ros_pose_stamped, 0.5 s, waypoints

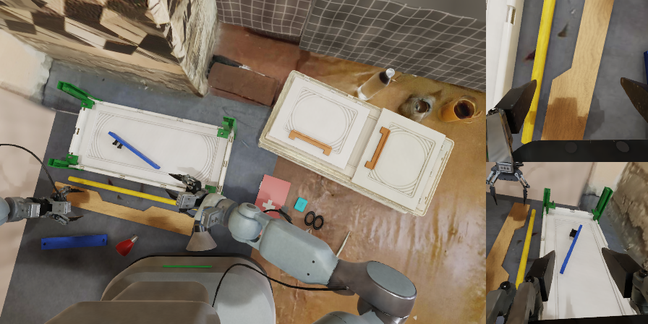R 313 51 269, 38 83 -41, 92 -28 29, 53. L 236 426 110, 1 -35 -94, -100 1 -2, 90. Camera 303 -199 1137, 9 2 -100, 0 -100 -2
right_pose: {position: {x: 0.3130, y: 0.0512, z: 0.2695}, orientation: {x: -0.624, y: -0.560, z: -0.500, w: 0.217}}
right_gripper: {position: 0.0535}
left_pose: {position: {x: 0.2360, y: 0.4259, z: 0.1097}, orientation: {x: 0.690, y: -0.702, z: 0.130, w: 0.122}}
left_gripper: {position: 0.0903}

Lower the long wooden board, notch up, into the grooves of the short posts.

right_pose: {position: {x: 0.3130, y: 0.0511, z: 0.2693}, orientation: {x: -0.624, y: -0.560, z: -0.499, w: 0.217}}
right_gripper: {position: 0.0542}
left_pose: {position: {x: 0.2147, y: 0.4053, z: 0.0688}, orientation: {x: 0.609, y: -0.775, z: 0.105, w: 0.131}}
